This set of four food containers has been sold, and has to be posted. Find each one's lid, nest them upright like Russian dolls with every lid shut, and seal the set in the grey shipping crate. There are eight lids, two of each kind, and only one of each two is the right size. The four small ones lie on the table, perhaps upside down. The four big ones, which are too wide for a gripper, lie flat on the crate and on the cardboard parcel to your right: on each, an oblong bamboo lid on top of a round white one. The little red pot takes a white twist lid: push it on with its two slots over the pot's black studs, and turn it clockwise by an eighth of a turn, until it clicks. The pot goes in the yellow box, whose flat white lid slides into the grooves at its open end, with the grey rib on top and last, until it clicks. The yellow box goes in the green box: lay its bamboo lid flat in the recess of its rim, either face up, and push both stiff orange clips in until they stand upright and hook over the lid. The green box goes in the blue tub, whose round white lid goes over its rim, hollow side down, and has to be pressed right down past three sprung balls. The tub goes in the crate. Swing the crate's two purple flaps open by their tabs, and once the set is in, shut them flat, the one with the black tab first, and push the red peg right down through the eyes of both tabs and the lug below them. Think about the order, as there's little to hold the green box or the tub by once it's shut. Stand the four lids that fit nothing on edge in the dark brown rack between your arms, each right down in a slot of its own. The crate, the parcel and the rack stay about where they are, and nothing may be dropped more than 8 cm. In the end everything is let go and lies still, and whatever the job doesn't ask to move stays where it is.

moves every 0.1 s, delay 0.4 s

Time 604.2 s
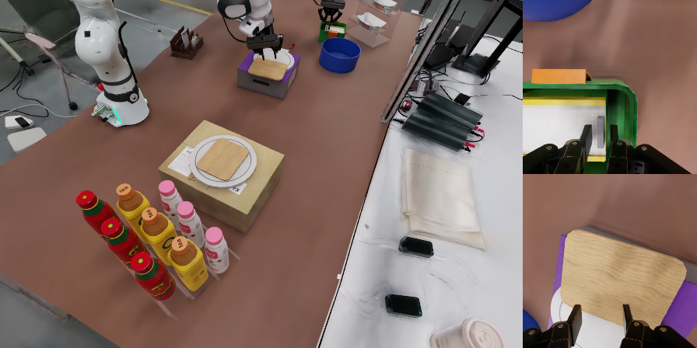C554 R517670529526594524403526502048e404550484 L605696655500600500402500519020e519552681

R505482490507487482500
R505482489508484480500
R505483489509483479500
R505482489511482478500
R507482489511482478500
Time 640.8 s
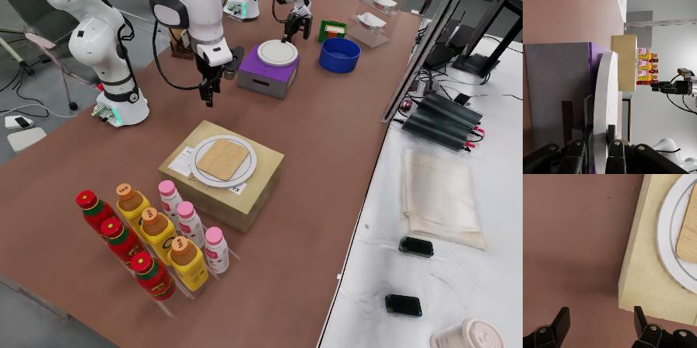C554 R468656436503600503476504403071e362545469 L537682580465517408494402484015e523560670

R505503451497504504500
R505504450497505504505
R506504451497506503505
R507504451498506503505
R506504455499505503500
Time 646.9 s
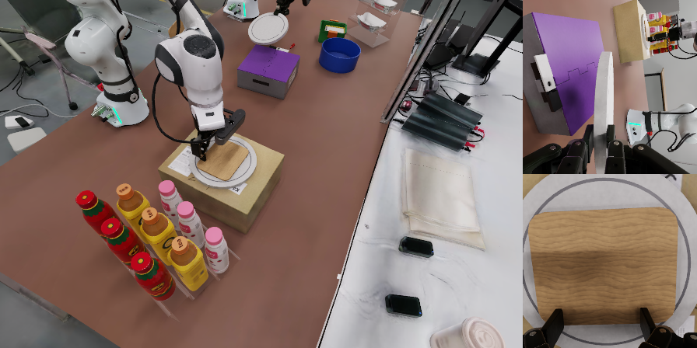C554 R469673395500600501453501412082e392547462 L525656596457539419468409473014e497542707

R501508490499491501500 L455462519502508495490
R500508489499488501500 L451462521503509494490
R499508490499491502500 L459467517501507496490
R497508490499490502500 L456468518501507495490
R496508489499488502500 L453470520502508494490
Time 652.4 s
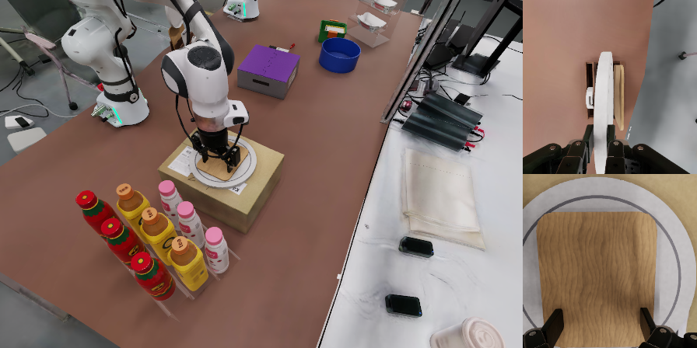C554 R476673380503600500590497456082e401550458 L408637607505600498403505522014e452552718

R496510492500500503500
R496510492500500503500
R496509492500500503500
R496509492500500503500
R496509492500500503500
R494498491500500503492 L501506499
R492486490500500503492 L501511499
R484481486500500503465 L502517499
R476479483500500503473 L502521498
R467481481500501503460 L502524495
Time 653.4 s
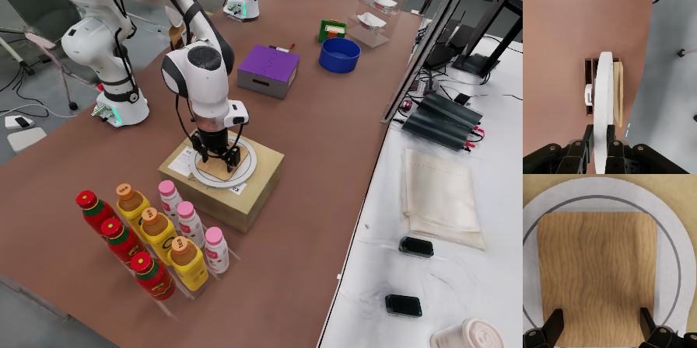C554 R476673380503600500590497456082e401550458 L408637608504600499403504522014e452551717

R461483480500501503460 L502524493
R461489484499501503460 L504522492
R464493489499501503462 L505520492
R474498497499500503477 L507516492
R482501502499499502492 L507514492
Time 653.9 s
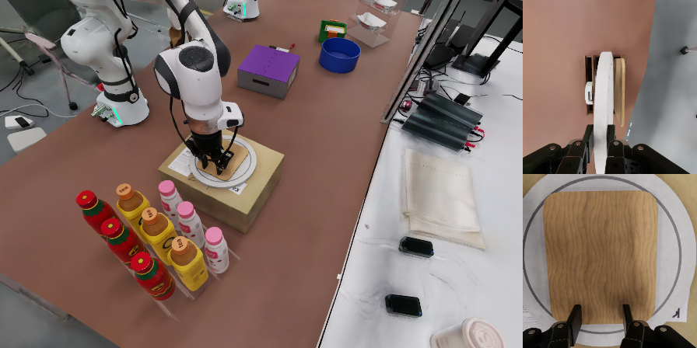C554 R471670375502600500589498455043e400550457 L409641609506600500403506522014e452551717

R489503504 L508512492498501503490
R491504503 L508511491498501503490
R492504503 L506512492499501503490
R492504504 L503513494499502503490
R493504507 L500514495499502503490
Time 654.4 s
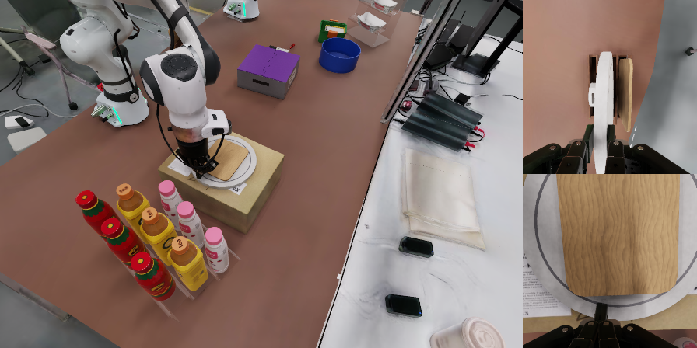C554 R463672370501600501588499453000e398550456 L412646608507600500402507520014e451552717

R495504511 L497516495499502503490
R495504515499501502500 L496514495499502503490
R494504519499504502500 L495511495499502503490
R492504525500508502500 L493508496499502504490
R490504530500512503500 L491507496499502504490
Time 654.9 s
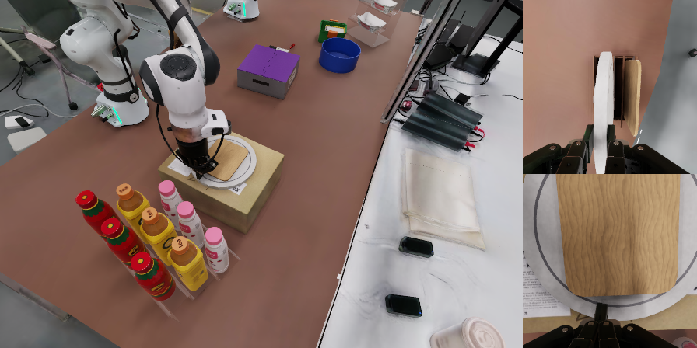C554 R463672370502600500588499453000e398550456 L415649607507600499402507520014e451552717

R489504534500514503500 L489507496499502504490
R487504536500515503500 L488507497500502504490
R486504537501515503500 L487507497500501504490
R486504537501515503500 L486506497500501504490
R486504536501515503500 L487504495499501504490
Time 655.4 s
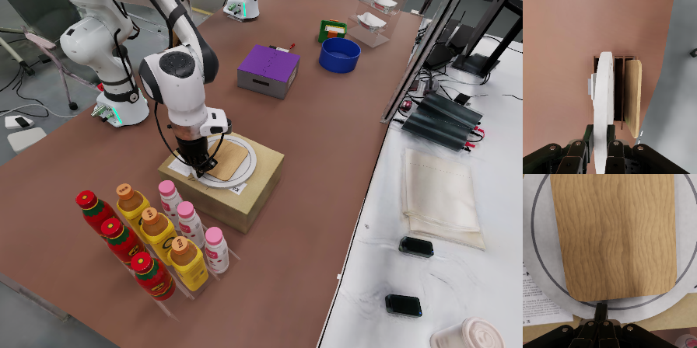C554 R463672372503600500584498446000e397549457 L414651607507600499402508520014e451552716

R486504536501515503500 L489503494499500504490
R487504536500516503500 L490502494499500504490
R488504536500516503500 L491502494499500504490
R489504536500515503500 L492505494499500504490
R490504536500515503500 L493507494499500504490
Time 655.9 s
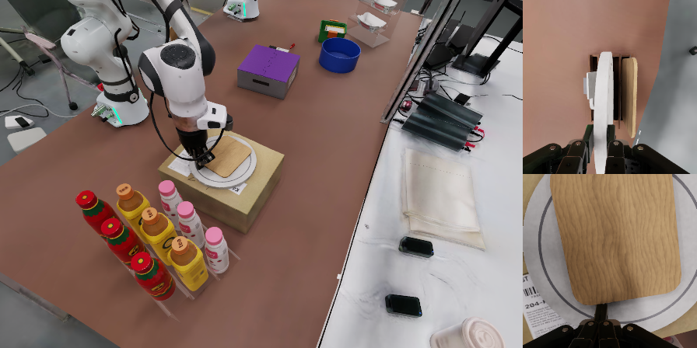C554 R462672379503600500573498432000e392547459 L413652608508600499403508522014e450552716

R491504535500515503500 L496508495
R492504535500515503500 L497509496
R493504534500515503500 L498510497
R493504533500515503500 L499511497
R493504528500511503500 L499510497
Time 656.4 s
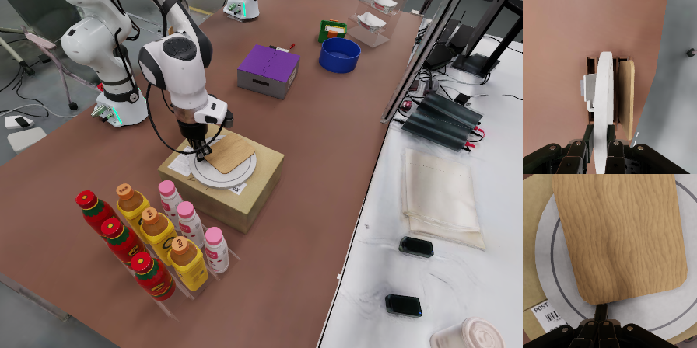C554 R462672387503600500558498419000e388546462 L411652607506600498402506521014e450552716

R493504526500510503500 L499509498
R493504524500509503500 L498507498
R493504524500509503500 L498506498
R492504523500508504500 L498506498
R492504524500508504500 L498506498
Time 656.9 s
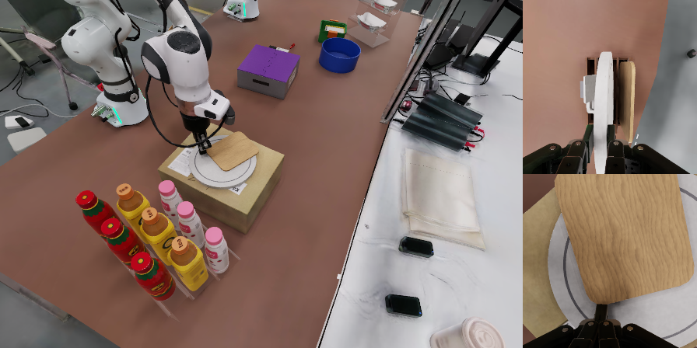C554 R463672394503600500544499410000e385545463 L412654607506600498402506521014e450552715

R492504524500508504500 L499505498
R492504524500507504500 L499503499
R491504521500505504500
R490504519500503504500
R490504517500502503500
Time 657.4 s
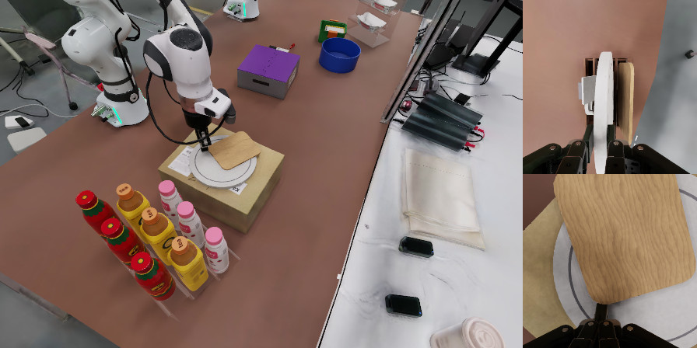C554 R464672397503600500534499406000e385545464 L411655607505600498402505521014e450552715

R489504516500502503500
R489504516500501503500
R489504515500501504500
R490504515500501504500
R490504515500501504500
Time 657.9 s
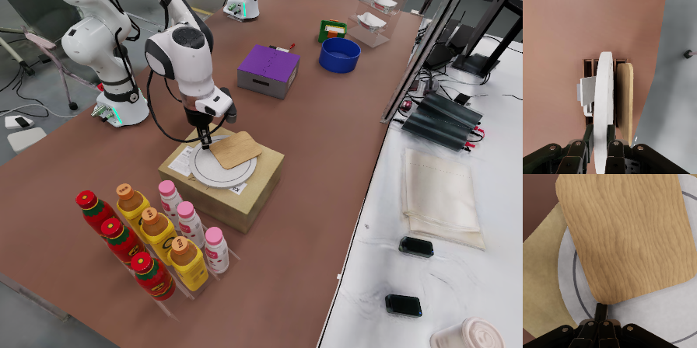C554 R464672399503600500531499405000e384545465 L411656606504600498402504522014e449553715

R490504515500501504500
R489504515500501504500
R489504515500501504500
R489504515500501504500
R489504515500501504500
R489504515500501504500
R489504515500501504500
R491495514500501503500 L500507500
R493486513500500504500 L501513500
R502485520500498504500 L503520499
R511483524499495503500 L505524499
R519483526498493502500 L506523499
R523484526498492502500 L506521499
R524484526498492502500 L505517499
R524485524499492502500 L504515499
R525487523499492503500 L503511499
R526489522499492503500 L504507499
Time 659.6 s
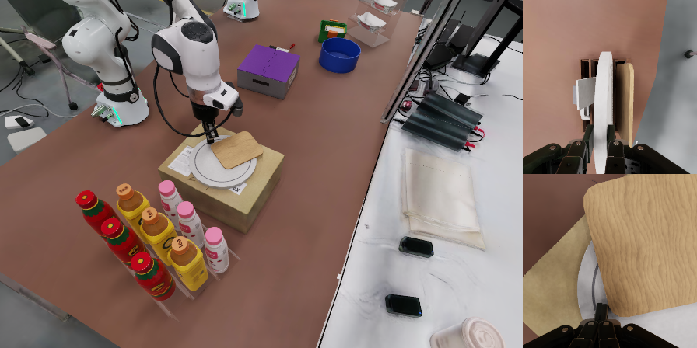C554 R469671405502600501537500407000e384545465 L411662606504600498402504522014e448553713

R527491522499491503500 L504505499500500499519
R528492521499491503500 L504504499500500499519
R525496518500492503500 L504504499500500499519
R521499514500493503500 L504503499500500499511
R513503507500496502500 L503503499
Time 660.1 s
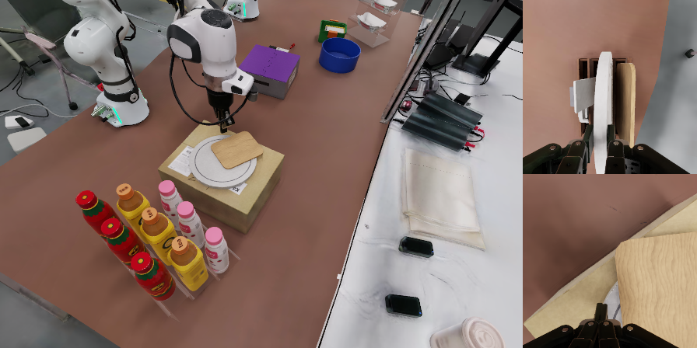C554 R479668415502600500548499412000e386545467 L411665606504600498402504522014e447554712

R507506503500498502500 L503503500
R504507500 L502502500
R505507499 L502501500
R505503499
R504499499
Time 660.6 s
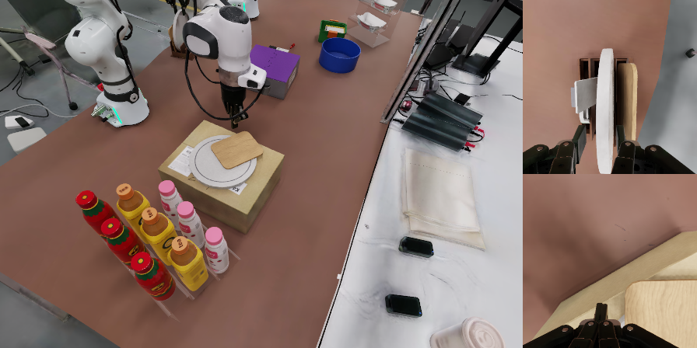C554 R486670421501600499555499417000e392546467 L412666606504600499402504522033e447554712

R506496496
R508493493
R512493491500502500500
R514493488500504500500
R516494486500508500500
